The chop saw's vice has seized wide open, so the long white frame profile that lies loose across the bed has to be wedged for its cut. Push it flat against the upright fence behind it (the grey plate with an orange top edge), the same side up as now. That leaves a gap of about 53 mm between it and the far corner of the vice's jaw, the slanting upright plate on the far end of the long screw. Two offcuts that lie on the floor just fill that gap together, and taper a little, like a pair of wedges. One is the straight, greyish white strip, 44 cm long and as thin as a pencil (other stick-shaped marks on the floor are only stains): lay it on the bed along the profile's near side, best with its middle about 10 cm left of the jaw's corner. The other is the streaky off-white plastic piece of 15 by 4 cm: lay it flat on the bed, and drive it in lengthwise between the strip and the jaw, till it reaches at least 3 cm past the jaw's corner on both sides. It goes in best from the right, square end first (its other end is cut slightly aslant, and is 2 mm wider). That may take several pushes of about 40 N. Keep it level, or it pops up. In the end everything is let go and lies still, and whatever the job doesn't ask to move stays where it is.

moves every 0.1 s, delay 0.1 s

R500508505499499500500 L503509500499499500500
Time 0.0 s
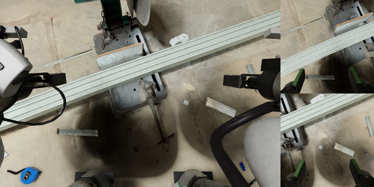C571 R577612300499589546600502498091e561567152 L439609301503587550600496501090e454568151

R500516511497498500500 L505517500497497500500
R500535524494495499494 L512537499494494499500
R501551538492492498494 L517553500491490499500
R502565549490489498491 L522567501489487499500
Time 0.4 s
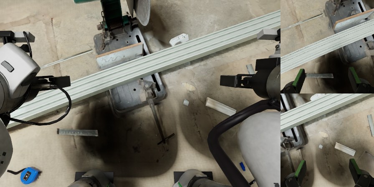C571 R576617302498590543600502500087e562563156 L441615300502589546600496503090e455567152

R504574555488488497500 L524575502488486498500
R506578559486488497492 L525579502488485498500
R507578561486488496500 L524580503487485498500
R508576564486488496493 L525580503487485498500
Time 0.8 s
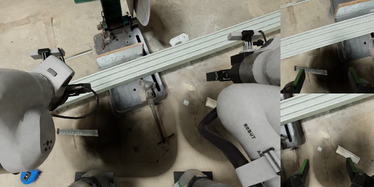C571 R574638314495594533600501510077e566549178 L448637299499594533599496516090e457561160

R508576566486487496500 L525580504487485498500
R507576567487487497491 L526579505487485498500
R507576568487488497495 L527579505486485498500
R506570566489489497494 L524573510487487498500
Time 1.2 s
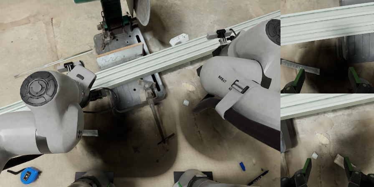C571 R574660328495598518598501522069e567541213 L455661298496598520596498530090e458549177

R505564564491490497500 L520566514489488498500
R502549558495493498500 L513550523493491498500
R499535552498495499500 L507537530495494498500
R497520543 L503523531498496499500
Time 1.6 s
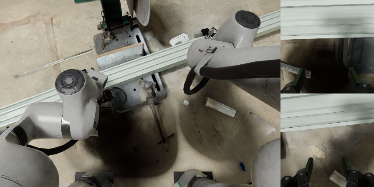C571 R575679343497600508596500529064e563546242 L459679299496600509592500539090e459541202

R495509536 L500513530
R495502528 L499506526
R495499523 L499502523
R496497520 L499499521
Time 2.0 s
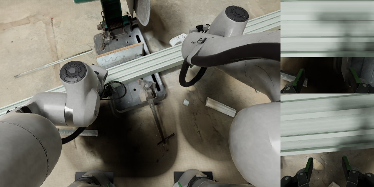C571 R573683351498600507595500531064e561550252 L459684306497600507591500541090e457541216

R496497518 L499499520
R496498516 L498499521
R495498514 L497499522
R495499512 L497499524
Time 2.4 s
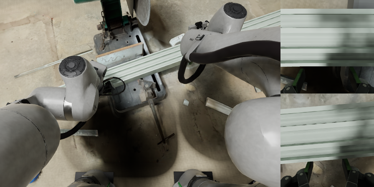C571 R573683355498600508595499531064e560551254 L458684310497600507591500541090e457541220

R495498513 L496499526
R494497514 L494498530
R494497516 L493497533
R493496518 L493496534502498500500
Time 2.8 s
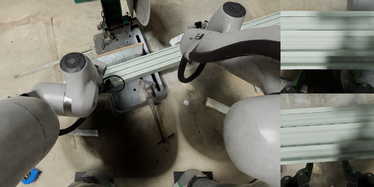C571 R573684355498600507595499531064e560552254 L457685312497600506592501540090e456541223

R493496520 L493496533502498500500
R493496521 L494496531502498500500
R492496521 L494496529502498500500
R492496521 L494495527502498500500
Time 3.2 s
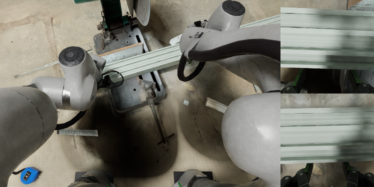C571 R572684356498600507595500532064e560553255 L456685317497600506592501540090e455542227

R492496521 L494495527503498500500
R492496519 L494495525503498500500
R492497518 L493495524503498500500
R493497516 L494495522503498500500
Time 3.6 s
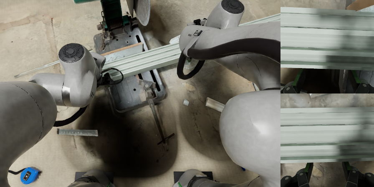C571 R572684358498600507595499532064e560553256 L455685319497600505592501540090e454542230

R493496515 L494495521503498500500
R493496514 L494494520503498500500
R493496513 L494494519503498500500
R494497512 L494494518503498500500
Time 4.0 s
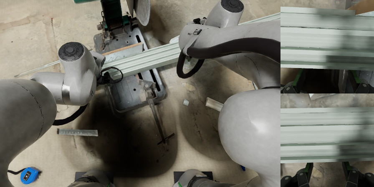C571 R572683360498600507595500532064e560554257 L455685320497600505592500540090e454542230

R495498508 L495495517503498500500
R495498508 L494495517503498500500
R495498508 L494495517503498500500
R495498508 L494495517503498500500
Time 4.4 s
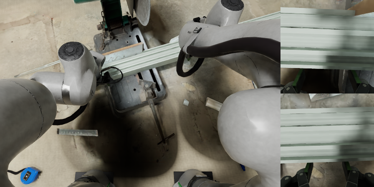C571 R571683360498600507595500532065e560554257 L455685320497600505592500540090e454542231

R498497502 L494495517503498500500
R500496495 L494495517503498500500
R507497476500495500500 L495494515503498500500
R514497456499489500500 L495493513503498500500
R522502432497480499500 L495486501503498500500
R530504414496473498500 L496480489503498500500
R534507403496467497500 L490464480503498500500
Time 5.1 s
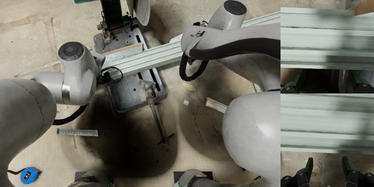C571 R574685353497600504591501542065e561552254 L455685320497600505592500540090e454542229

R534508399497464496500 L484449471
R531510401499463497500 L473438476502502501500
R528511404500462498500 L466432483502505501500
R522516416501466499500 L457441501502516501491
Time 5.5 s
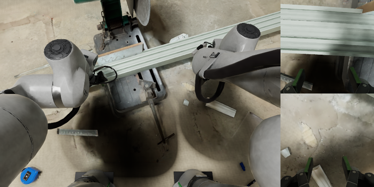C571 R585689330499600498571502570065e565547245 L449674316497600506591500541090e456541218

R518521428502470500500 L451453516500525500491
R511521448502478500500 L444471535498535500482
R506519463502485500500 L438485550497542500489
R502511476502491500500 L433496560495547501481
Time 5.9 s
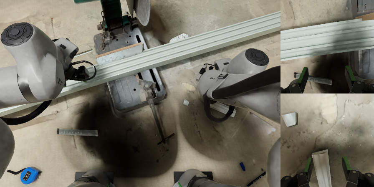C571 R591697312500600498549502587065e567545240 L432659321499600509599500512070e453541214

R501506483502495500500 L430503566494549502490
R502503486502497500500 L429506570494550502481
R502502487 L429507571494550502490
R501502487 L433510569494550502481
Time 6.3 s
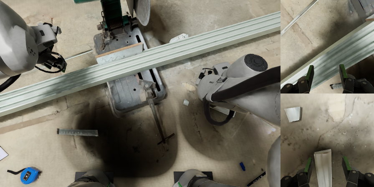C571 R591698311500600498546501589065e568545240 L414659336500600506595502470053e447543229

R501502487 L438513566494550501490
R501501488 L448522558495544501487
R501499491 L456529552496538500495
R500497495 L468539541496529500500
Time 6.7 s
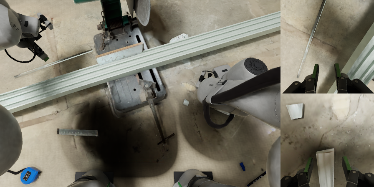C571 R591699309500600499545501589065e568545240 L395664352499600502571502429036e438550249

R500495498 L477545533497523499500
R499496500 L487551526498518499500
R500497501 L491555522499516499500
L493557520501515500500
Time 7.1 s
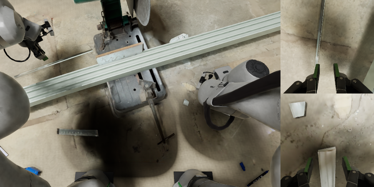C571 R591698308500600500545500589065e568545238 L388678359500600499553499415033e432560262

L494557518501514500500
L495546515501511500500
L495534514501509500500
L495517512502506500500
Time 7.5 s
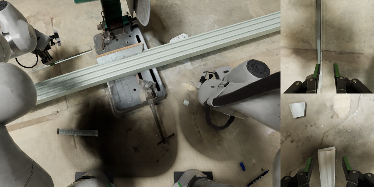C571 R591698308500600500545500589065e568545238 L387696362501600498543498410033e429569270

L496505510502504501500
L496498508502503501500
L497495507502503501500
L498495506501503501500
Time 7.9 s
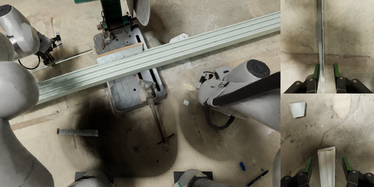C571 R591698308500600500545500589065e568545238 L387699364501600498541498409033e427572272

L498496505
L498497503
L499499501
hold
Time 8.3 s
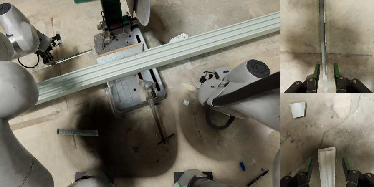C571 R591698308500600500545500589065e568545238 L386698365500600499539499408033e427572272

hold
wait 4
R500503501 L499503501
R499507501 L498506502
R499513500 L496511503
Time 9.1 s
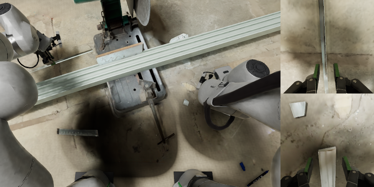C571 R591698308500600500545500589065e568545239 L386698365500600499539499408033e427572272

R498518501 L495516505500499500500
R498520502 L495518505
R499520505 L496518505
R500517506 L497514504
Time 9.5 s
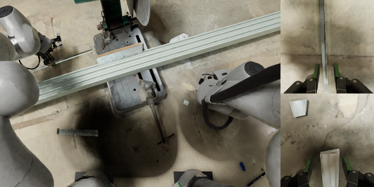C571 R591702306499600498545503589065e568546242 L385702365500600499539499408033e426574273

R501513506 L498511504
R501510506 L499508504
R501509505503501499500 L499506504
R501507505503501499500 L499506503
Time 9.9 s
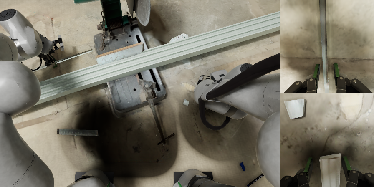C571 R590706306499600497545503589065e568548246 L385705365500600499539499408033e425576275

R501506505503500499500 L499507502
R502504505503500498500 L499507502
R501503505503500498500 L499507502
R501503504 L499507502
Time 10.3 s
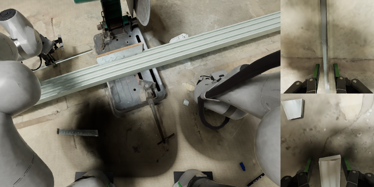C571 R590707307499600498545503589065e568549248 L385705366500600499539499408033e425576275

R501503504 L500507502
R501503504 L500507501
R500503502 L500507501
R500502500 L500507501
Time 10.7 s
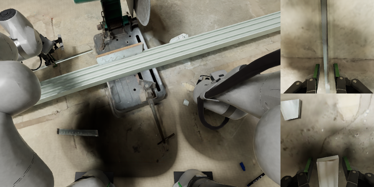C571 R591707308500600499545501589065e568549248 L385705366500600499539499408033e425576275

R499502498 L500507501
R499502498 L500507501
R500497498 L500502501
R501493497 L500496501
R501493497500500500491 L500496501500499500490
R501493497500500500491 L500496501500499500490
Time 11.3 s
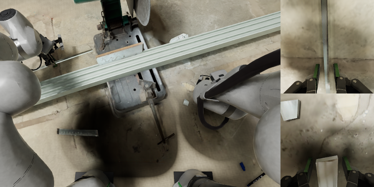C571 R591707308500600500545500589062e568549248 L385705366500600499539499408031e425576275

R501494497500500500493 L500497500500499500493
R501492495 L500497500
R501492495 L500497500
R501492495 L500497500
R501492495 L500498499
R501492495 L501498499
